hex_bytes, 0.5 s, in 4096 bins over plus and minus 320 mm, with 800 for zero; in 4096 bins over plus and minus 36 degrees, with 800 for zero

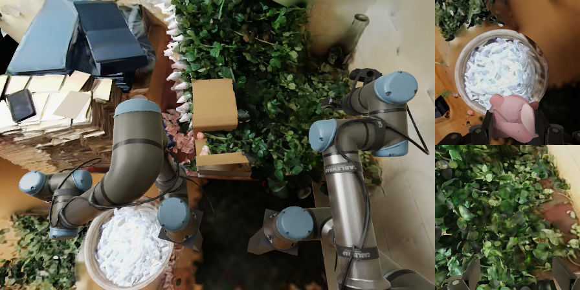R 432 661 502, 11 87 48, 97 2 -25, 87. L -592 1014 242, 0 100 0, 46 0 89, 54. Camera 1098, 0 88 48, 100 0 0

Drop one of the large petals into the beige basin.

8008008008008008000057FA80E8018007F7809403
